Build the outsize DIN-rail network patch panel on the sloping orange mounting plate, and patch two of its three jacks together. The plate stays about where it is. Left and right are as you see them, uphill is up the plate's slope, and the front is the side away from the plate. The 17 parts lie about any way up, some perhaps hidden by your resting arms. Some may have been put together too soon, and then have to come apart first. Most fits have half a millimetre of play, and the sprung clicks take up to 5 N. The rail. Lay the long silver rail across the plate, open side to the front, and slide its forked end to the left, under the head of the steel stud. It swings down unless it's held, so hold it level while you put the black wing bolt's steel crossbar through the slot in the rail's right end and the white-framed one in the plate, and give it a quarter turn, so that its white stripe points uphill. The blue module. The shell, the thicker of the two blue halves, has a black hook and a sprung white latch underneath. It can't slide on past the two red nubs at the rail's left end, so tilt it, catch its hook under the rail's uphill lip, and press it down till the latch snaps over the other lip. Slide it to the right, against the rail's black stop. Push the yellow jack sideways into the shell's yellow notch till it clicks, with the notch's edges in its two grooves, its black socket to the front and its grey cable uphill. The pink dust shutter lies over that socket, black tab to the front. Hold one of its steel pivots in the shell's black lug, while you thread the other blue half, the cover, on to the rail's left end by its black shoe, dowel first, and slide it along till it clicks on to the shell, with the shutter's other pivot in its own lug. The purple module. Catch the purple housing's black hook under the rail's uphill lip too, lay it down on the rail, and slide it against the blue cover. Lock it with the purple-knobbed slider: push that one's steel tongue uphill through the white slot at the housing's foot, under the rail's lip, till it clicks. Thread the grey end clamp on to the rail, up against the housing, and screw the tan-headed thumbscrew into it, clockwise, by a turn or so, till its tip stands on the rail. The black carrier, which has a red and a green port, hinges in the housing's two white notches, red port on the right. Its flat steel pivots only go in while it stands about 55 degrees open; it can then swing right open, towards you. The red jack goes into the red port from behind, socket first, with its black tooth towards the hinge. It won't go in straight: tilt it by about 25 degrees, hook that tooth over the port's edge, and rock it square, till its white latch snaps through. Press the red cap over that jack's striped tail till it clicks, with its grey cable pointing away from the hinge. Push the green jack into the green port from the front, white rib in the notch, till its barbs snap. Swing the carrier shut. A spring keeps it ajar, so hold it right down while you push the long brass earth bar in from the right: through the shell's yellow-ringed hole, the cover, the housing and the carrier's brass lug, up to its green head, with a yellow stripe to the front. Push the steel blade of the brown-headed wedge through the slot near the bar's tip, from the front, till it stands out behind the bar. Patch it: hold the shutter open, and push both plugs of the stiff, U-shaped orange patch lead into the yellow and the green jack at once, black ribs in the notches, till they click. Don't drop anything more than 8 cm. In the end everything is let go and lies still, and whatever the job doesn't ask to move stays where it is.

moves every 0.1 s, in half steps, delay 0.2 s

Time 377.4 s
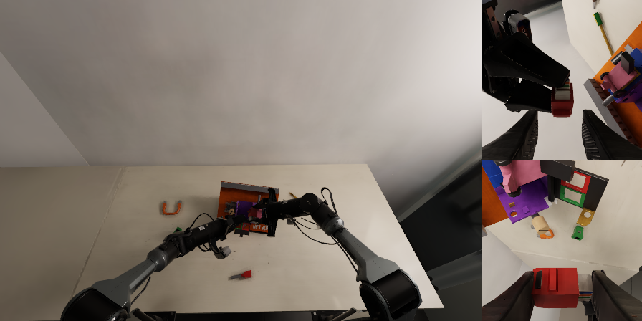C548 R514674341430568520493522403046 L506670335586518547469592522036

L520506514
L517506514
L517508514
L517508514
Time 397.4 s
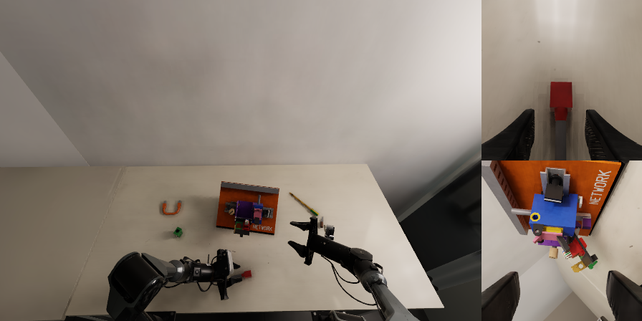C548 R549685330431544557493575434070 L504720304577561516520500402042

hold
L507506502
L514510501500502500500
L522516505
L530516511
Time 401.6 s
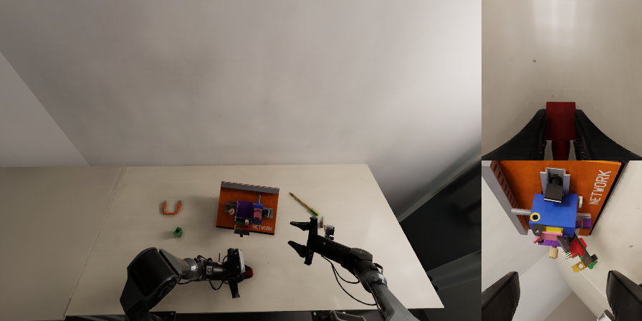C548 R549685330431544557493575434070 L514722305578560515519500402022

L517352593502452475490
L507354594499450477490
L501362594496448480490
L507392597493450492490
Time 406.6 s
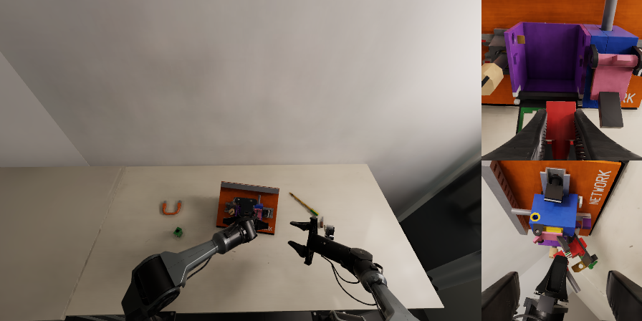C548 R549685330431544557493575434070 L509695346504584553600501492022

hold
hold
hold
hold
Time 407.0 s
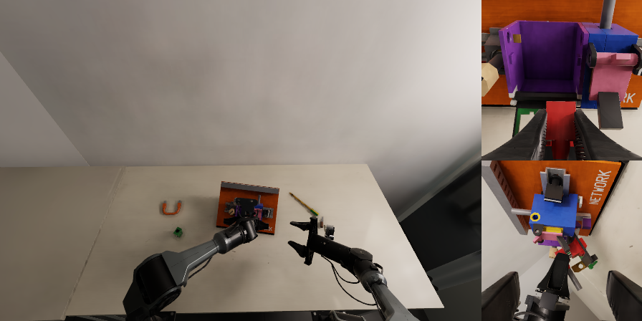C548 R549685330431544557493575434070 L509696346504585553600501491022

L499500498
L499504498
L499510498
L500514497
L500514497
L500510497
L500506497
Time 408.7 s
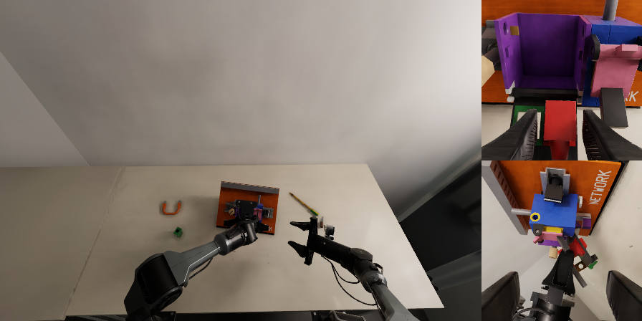C548 R549685330431544557493575434070 L509699345504584553600501492037

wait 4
R513506518487506503495 L499488493
R527510538475510505495 L498478486
R558524574454524508486 L488456474497498500500
R586538600438534508489 L480436464494496500500
R611554608430544507484 L442438460472486495507
R627566607429550506489 L410452459452478491507
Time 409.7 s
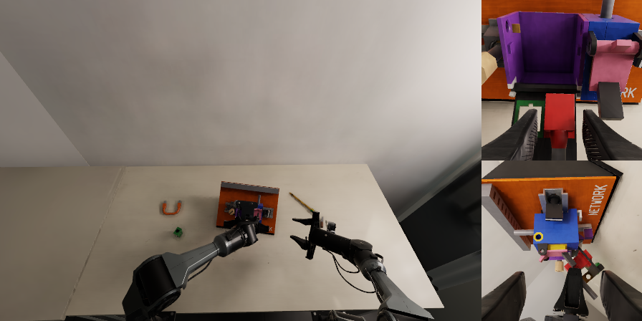C548 R552687336432549555487566426061 L509697344503585553600501492037

R636574597434554504486 L392490451431470475511
R639578589439556502491 L388520443421464463508
R643582578443558501500 L409526441422460443512
R645586571446558499500 L434520441429456429509
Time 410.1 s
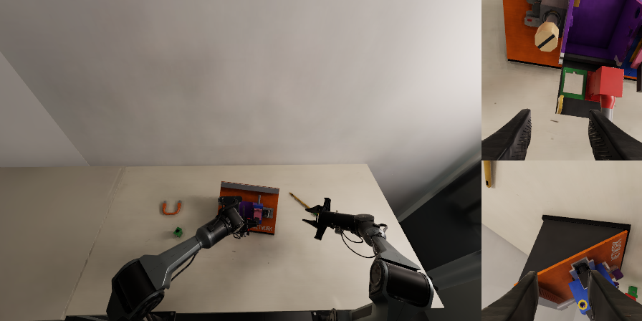C548 R573699356444568547460528413039 L494691337502595530600495507049

R620582557458550497500 L458492460445452418512
R596578547468542496500 L472470477458450412508
R551558532482526497500 L478446505477444409507
R524540524492514497500 L477430525490440408500
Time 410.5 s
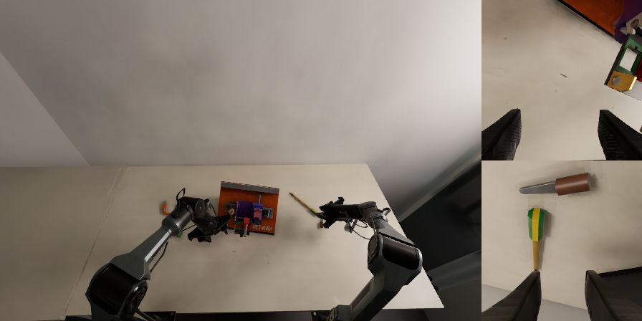C548 R593713367457581540436504424036 L482695329534594498586469541064

R510516515499506496500 L465434548504438412500
R506504510 L454444560513438417500
R505496509 L453470556519448436500
R507496508 L457488548521456453500
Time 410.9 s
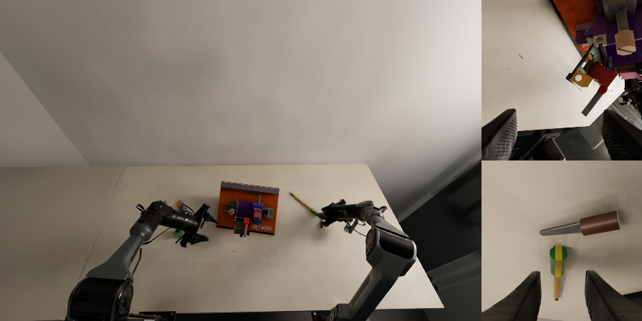C548 R597721370460583538430499429036 L477688332573568510544442568069

R505496506 L473494533518472474500
R505496506 L484494521511484488500
R505496506 L492496515506492495500
R503496503 L494498511503496497500
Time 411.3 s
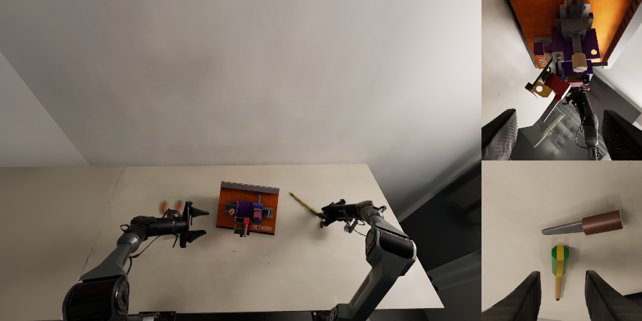C548 R598721370461584539429500429036 L472686338582547531514430570069

L495498510
L495498510
L495496507
L497498505
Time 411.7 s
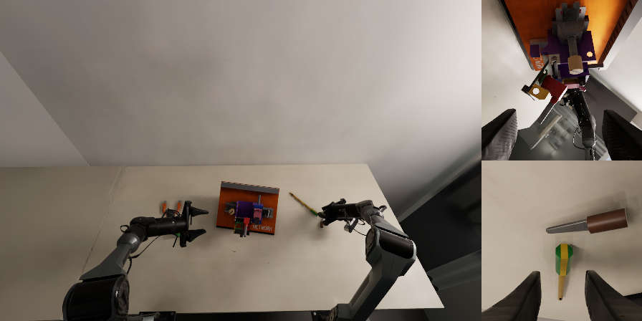C548 R598720371462584539429501429036 L471686339582546533513429569069

hold
hold
hold
hold
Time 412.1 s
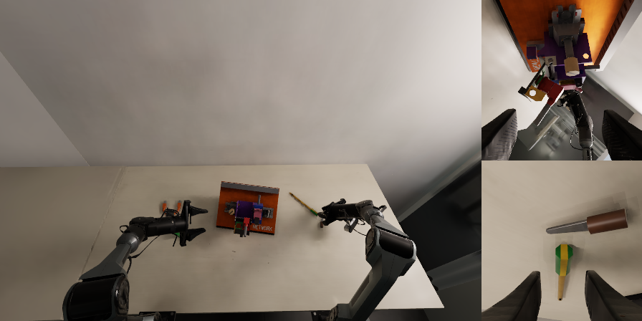C548 R598720371462584539429501429036 L471685340582546534511428569069

R494506502500504500500
R490514506499508498500
R485522510500508500500
R485528510498506501500
R487530509
R490526503
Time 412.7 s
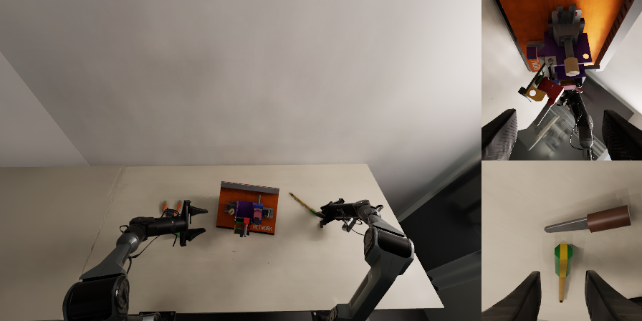C548 R597722372464584540428503431036 L471685340582546534511428569069

R490522503
R491520505
R490522506
R491524508
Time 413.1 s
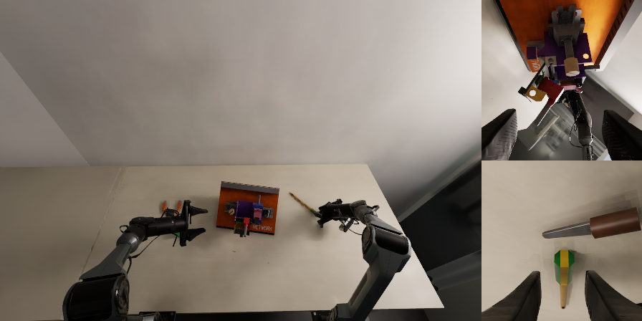C548 R596724373465584540427502432036 L471685340582546534511428569069

R491522508
R494516508
R495510507
R498506504
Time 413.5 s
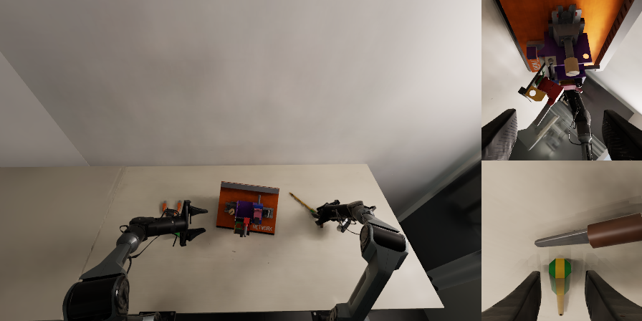C548 R594727373464585540427501432036 L471685340582546534511428569069

R497506503
R497506503
R498506501
R498504501
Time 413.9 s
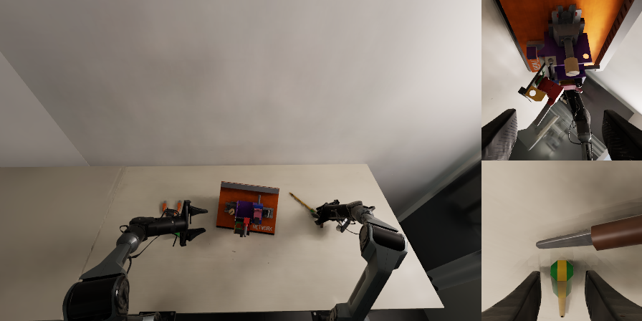C548 R594728374464584540427501432036 L471685340582546534511428569069

hold
hold
hold
hold
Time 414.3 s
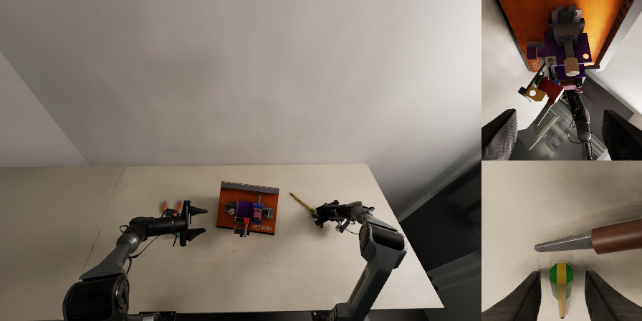C548 R594728374464584540427501432036 L471685340582546534511428569069

R500500500500500500464
R500500500500500500464
R500500500500500500479
R500500500500500500486
R500500500500500500486
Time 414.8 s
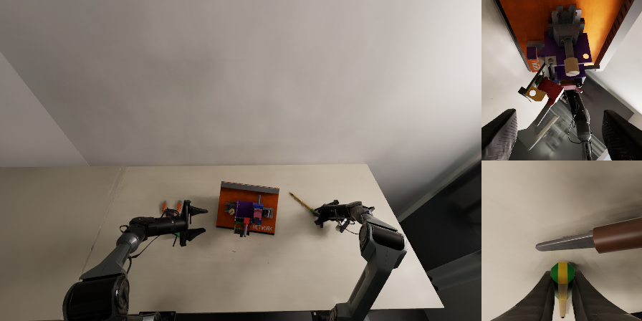C548 R594728374464584540427501432016 L471685340582546534511428569069

R500500500500500500486
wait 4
R500492500 L513484500511508504500
R500484500 L526468499521516509500
R499460498503498500490 L553430497544534518496
R496436498504494499490 L577396489563548525500
R485392495516480494490 L590372473579556527493
R477362491523468490490 L595366460583558526495
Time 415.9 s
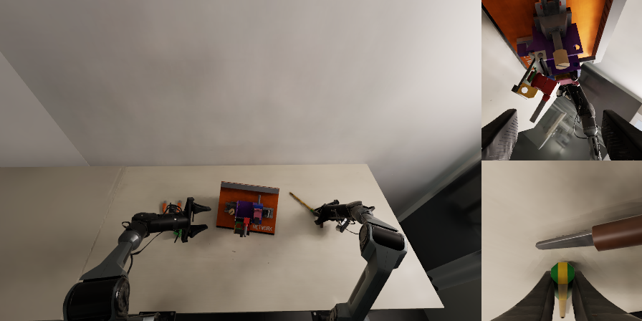C548 R594728374464584540426501432016 L473682341583545533517424562068

R466340479532456485490 L588406443573560530494
R459330467537448482490 L579448429564562535500
R452340454539444477490 L559530415545566546495
R447354445540444476490 L544588407535570557500
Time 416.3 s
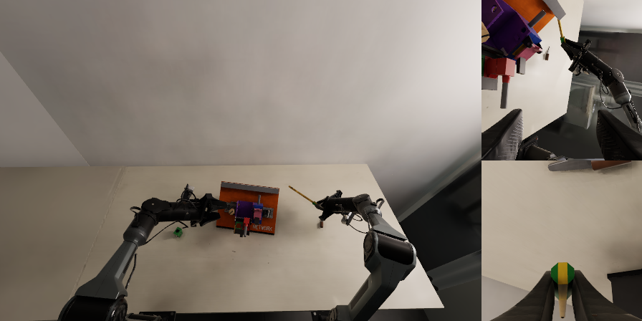C548 R591710374462581544435511425016 L488662338585545526542411517060

R441412440543446479490 L523624401528576563495
R438466437543448482490 L509640400525580566500
R438520437539454485490 L490640403523584564494
R442544442542462485490 L479634405523586564500
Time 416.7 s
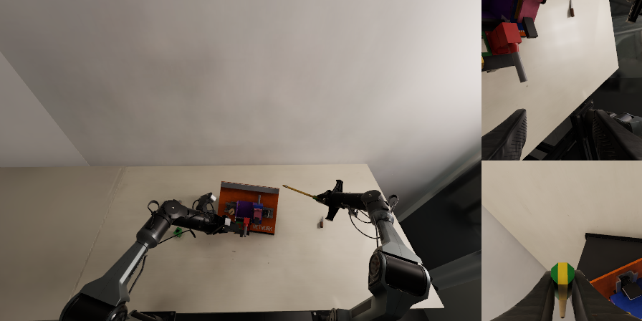C548 R582687366456574551466538414016 L497673323574567505565429472053

R451544461538476486490 L467620415524588559495
R456538477531484487490 L458610423523590557500
R466520495519492492490 L450598435523592554495
R473508505512496495490 L445590445524594553500
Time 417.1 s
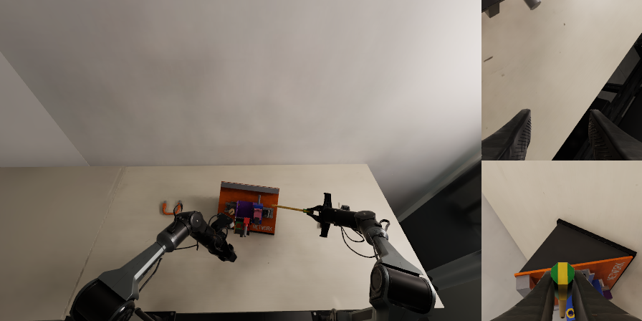C548 R573695356450568554487556418016 L494693310545588487562458434046

R484498506506500498490 L441578456523594551495
R491496502 L439568466522596550500
R497496500 L442556479522596547495
R499496498 L446550489522598547500
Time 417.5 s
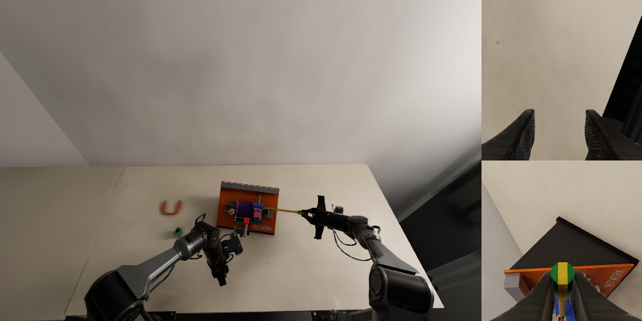C548 R569697357451566557492561421016 L487707301511598484528482406041

R497496497 L452540499521598546495
R499496496 L457532508521598546500
R499496496 L467524517521598543500
R499494498 L474518522521598543500
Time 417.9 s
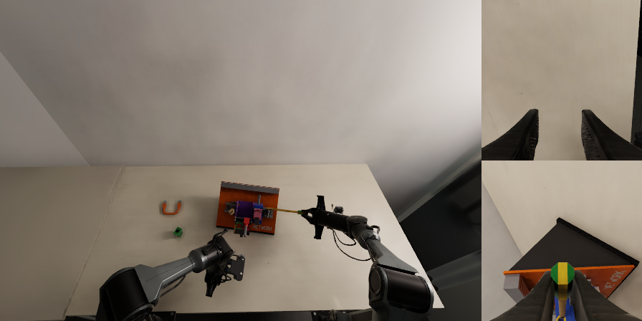C548 R568697357451566557492561421016 L480714299482598498479494403035

R500494500 L489510533522598541500
R500496500 L501504541525598539500
L530488572538594528500
L553476599547590518500
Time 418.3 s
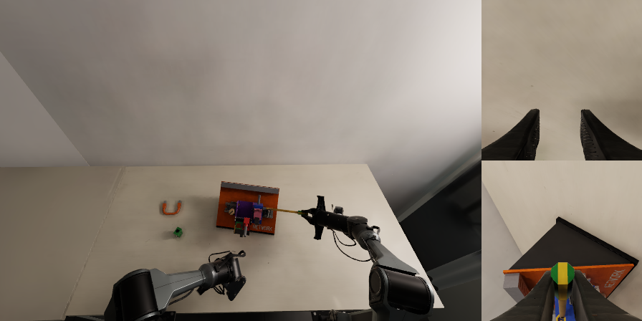C548 R568697356451566557491561421016 L477717303466591523433494426034

L583458616553590507500
L603446614557590501500
L613446595551588501500
L615450575545584501500
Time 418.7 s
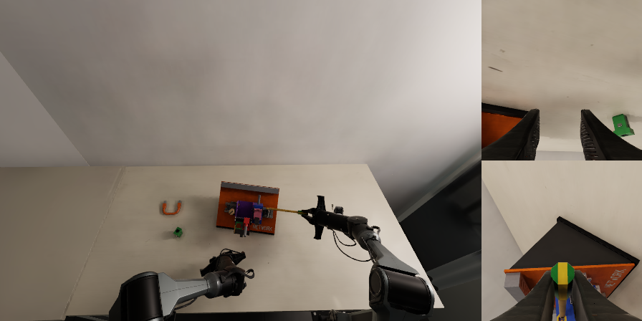C548 R568697356451566557491561421016 L486712318479578559406501466034

L586470548530560501500
L554486530520540502500
L523498515510518502500
L507502508504508502500
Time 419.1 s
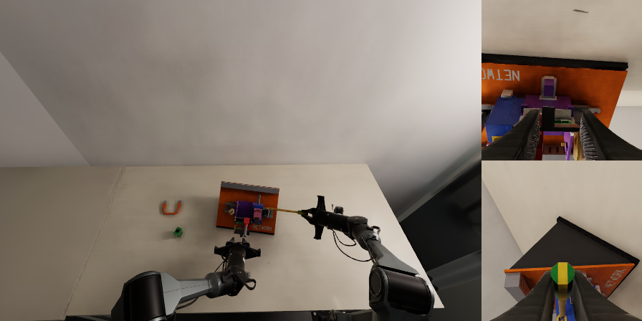C548 R568697356451566557491561421016 L504705330509563577400504508034

hold
hold
hold
hold
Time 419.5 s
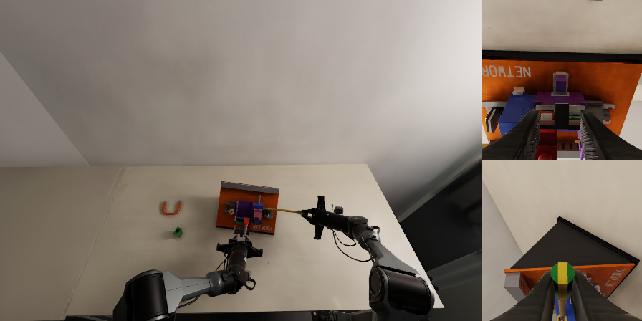C548 R568697356451566557491561421016 L506705331513561578401504513034

L499510508501502502492
L499516517500500500492
L500518521
L500512516
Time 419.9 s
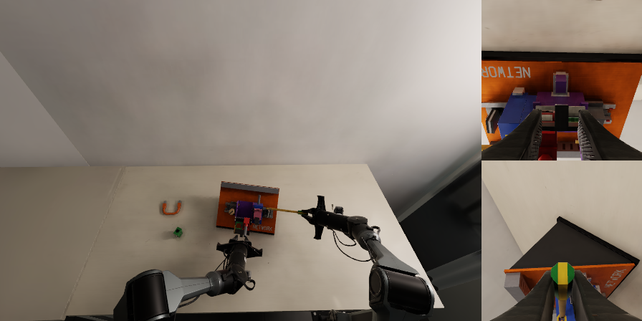C548 R568697356451566557491561421016 L505706332513561578401503513028

L503508513
L505506512
L506506513
L507506515
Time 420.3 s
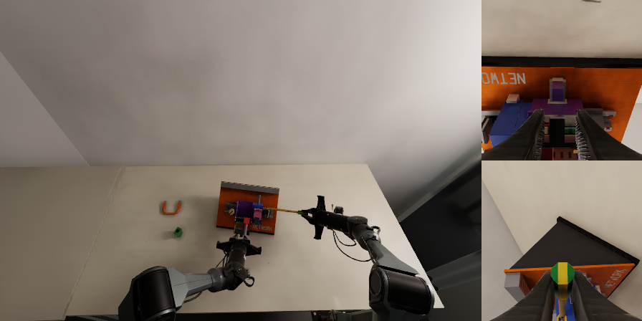C548 R568697356451566557491561421016 L505709334512562578401503513026

L509504516
L509500513
L508496509
L508494506
